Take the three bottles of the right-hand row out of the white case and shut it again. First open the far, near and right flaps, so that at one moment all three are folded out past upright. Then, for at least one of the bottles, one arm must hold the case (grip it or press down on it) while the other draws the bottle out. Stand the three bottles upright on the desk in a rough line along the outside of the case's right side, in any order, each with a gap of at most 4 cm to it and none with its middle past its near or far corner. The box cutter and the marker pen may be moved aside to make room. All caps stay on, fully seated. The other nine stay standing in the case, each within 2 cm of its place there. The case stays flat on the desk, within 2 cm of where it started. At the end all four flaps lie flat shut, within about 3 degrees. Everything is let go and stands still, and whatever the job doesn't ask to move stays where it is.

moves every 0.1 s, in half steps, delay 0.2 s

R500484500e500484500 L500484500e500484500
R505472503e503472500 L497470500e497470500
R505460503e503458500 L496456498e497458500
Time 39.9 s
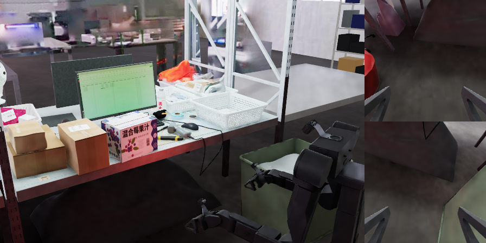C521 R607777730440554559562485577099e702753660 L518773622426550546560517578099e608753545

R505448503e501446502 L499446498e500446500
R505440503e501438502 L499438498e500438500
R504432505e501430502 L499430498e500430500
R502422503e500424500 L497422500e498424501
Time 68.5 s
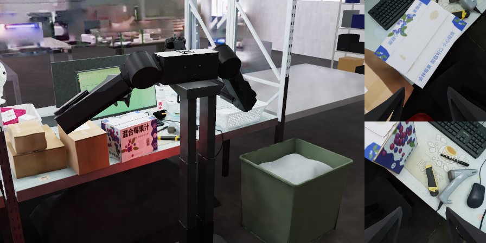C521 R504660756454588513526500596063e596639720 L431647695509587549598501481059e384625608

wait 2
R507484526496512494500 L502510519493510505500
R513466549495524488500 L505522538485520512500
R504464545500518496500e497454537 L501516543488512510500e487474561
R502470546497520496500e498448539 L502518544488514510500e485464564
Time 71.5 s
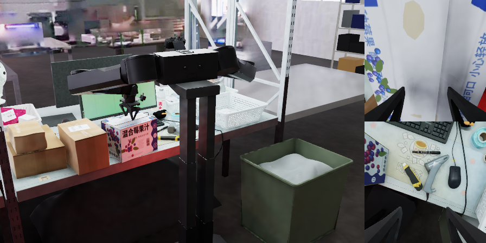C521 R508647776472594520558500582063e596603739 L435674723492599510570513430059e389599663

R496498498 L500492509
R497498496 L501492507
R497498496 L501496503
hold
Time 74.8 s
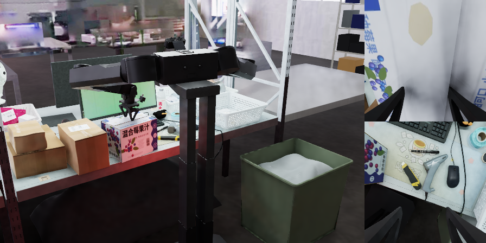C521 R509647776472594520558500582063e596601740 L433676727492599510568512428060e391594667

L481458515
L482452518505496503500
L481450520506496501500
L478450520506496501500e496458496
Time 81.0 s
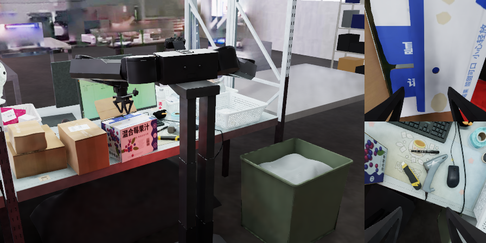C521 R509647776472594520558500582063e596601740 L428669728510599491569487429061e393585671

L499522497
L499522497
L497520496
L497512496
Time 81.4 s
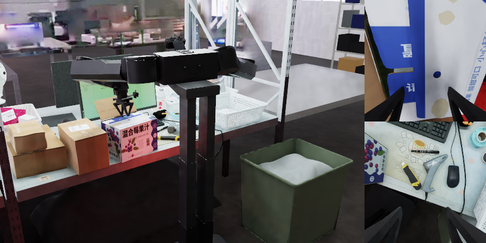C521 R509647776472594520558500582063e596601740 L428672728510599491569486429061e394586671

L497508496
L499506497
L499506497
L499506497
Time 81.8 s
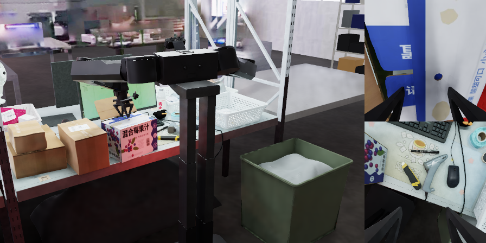C521 R509647776472594520558500582063e596601740 L428673728510599491569486429060e394587672

hold
hold
hold
L501502498
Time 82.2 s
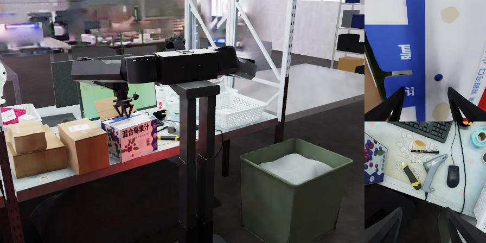C521 R509647776472594520558500582063e596601740 L428674728510599490569486429060e394587672

L502506496
L502512496
L502516496
L501512498
L500510500
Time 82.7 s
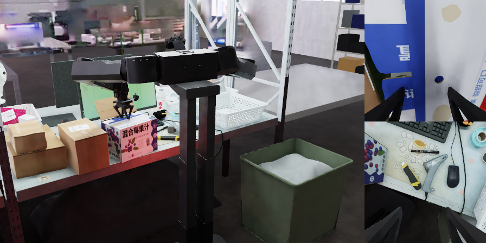C521 R509647776472594520558500582063e596601740 L428676727510599490569486429060e394588672

L500500500
hold
L500498500
L501496498
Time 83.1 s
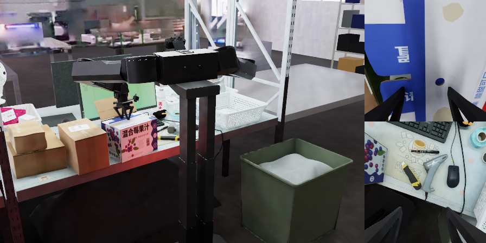C521 R509647776472594520558500582063e596601740 L428676727510599490568486428060e395589672

L501494498
L502494496
L502492496
L501490498
L501490498
L504490493
L508490488
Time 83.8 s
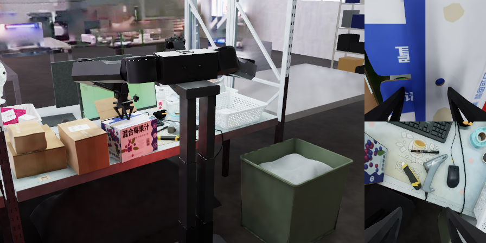C521 R509647776472594520558500582063e596601740 L428676728509599490569486429060e395589672

L514490485
L512492486
L505492485
L506492483
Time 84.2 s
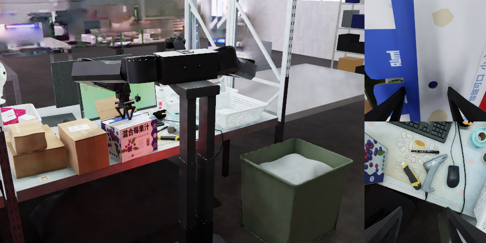C521 R509647776472594520558500582063e596601740 L431676726509599490569486429060e395589672

L509488482
L509484482
L507476486
L505470489
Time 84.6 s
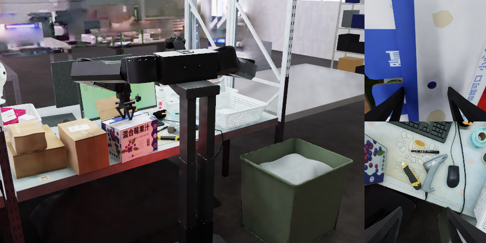C521 R509647776472594520558500582063e596601740 L432676725509599491570487429060e394588672

L506464488
L509458487
L512452486
L513450487
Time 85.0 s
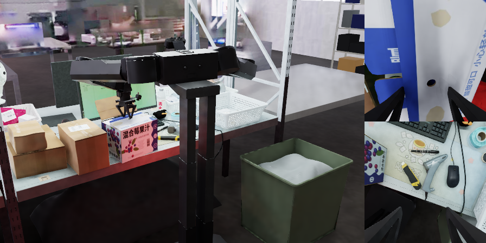C521 R509647776472594520558500581063e596601740 L432673725508599490570487429060e393586671

L514450485
L514450485
L497454505499504493500
L479458528496502489500e509468509
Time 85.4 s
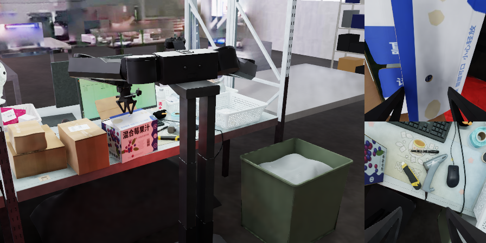C521 R509647776472594520558500581063e596601740 L433666723508599490570487429060e392582669

L462488548491494487500e521488529
L457518550487494487500
L476544526483494485500
L487558503480492486500
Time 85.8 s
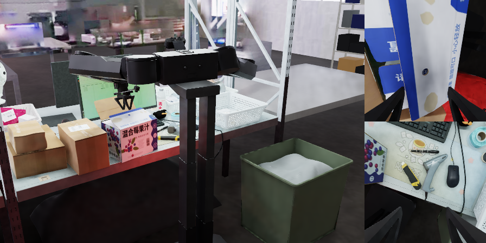C521 R509647776472594520558500581063e596601740 L431662726518597483564475428060e394581671

L503532486488494492500e512512515
L517504484e502482501
L522468475
L525442481
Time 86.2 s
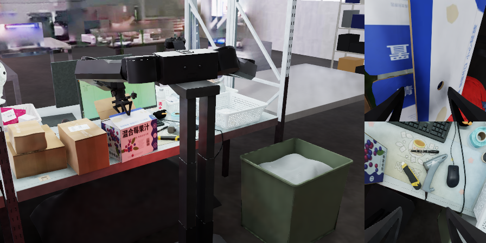C521 R509647776472594520558500581063e596601740 L430672726526593473565462434060e398587676

L519426476
L522420471
L539416457507504504500
L552416446513504509500
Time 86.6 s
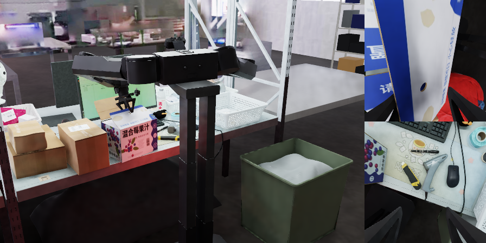C521 R509647776472594520558500581063e596601740 L435665722526593473565463434060e396581674

L557428435515508510500
L558446433515508510500
L556460434512508511500
L535470453506508505500
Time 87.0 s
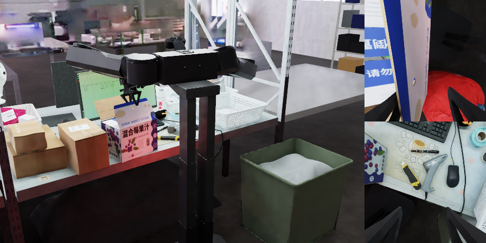C521 R509647776472594520558500581063e596601740 L444653714519596482569473433060e392570668

L534480454510508507500
L537488454515500514500
L546484440512508511500
L550494440512510511500e507506513
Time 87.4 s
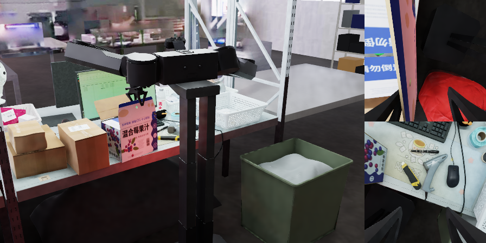C521 R509647776472594520558500581063e596601740 L451650706511599489571484432060e392566667

L552508441513508513500e516522530
L563512438508510506500
L561522437502512501500
L548530446500508500500
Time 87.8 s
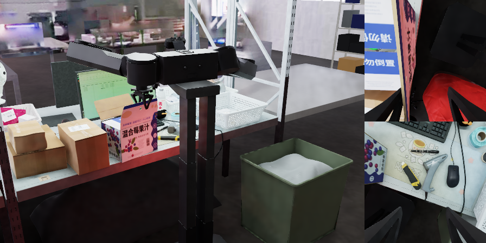C521 R509647776472594520558500581063e596601740 L458651698500600500572500431060e394567670

L539534446495504497500e513558527
L522470464495506497500e496510498
L511408483
L504410513511502496500
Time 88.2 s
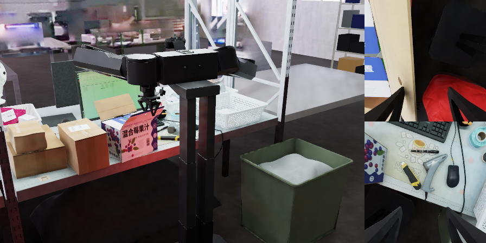C521 R509647776472594520558500581063e596601740 L466657688499600499570500429060e399573676

L496454516512500499500
L497490496
L497492496
L499492497
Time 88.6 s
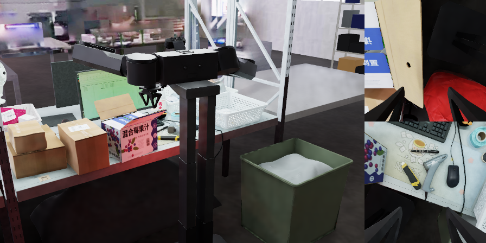C521 R509646776472594520558500581063e596601740 L467646689500600500569500428060e398569674

L499492497
L497492496
L498494499
L500496500
L499496502
L501496503
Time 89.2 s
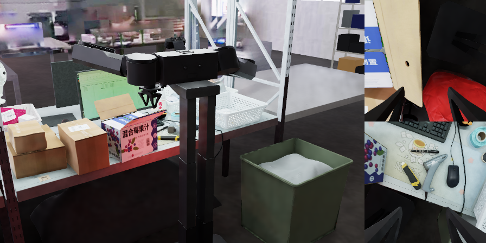C521 R509646776472594520558500581063e596601740 L467646688500600500569500428060e397569673

L501496503
L501496503
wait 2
L482498531499472497500
L462498562499446497500
L451498585500432496500
L454504582496432494500
L455508580498432495500
L455510580498432495500
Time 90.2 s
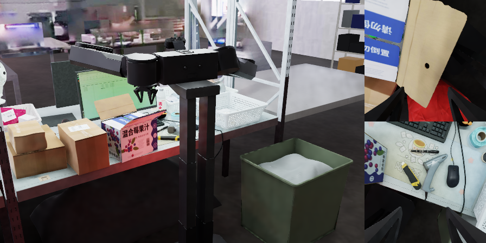C521 R509646776472594520558500581063e596601740 L460644699502600500590499456060e394570670

L461522572497434492500
L466532568499432493500
L477552555497434492500
L487564552498436490500
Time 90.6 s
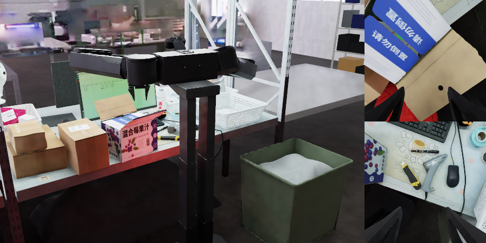C521 R509646776472594520558500581063e596601740 L450645714505600503600495504060e393577670

L495576545497438487500
L495580542500436487500
L498582535499446488500
L504584527496458489500
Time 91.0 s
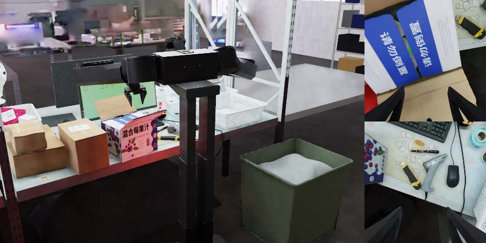C521 R509646776472594520558500581063e596601740 L445656724507599508587490549060e395594671

L504576515496476494500
L507570504497490496500
L504544497
L511522496
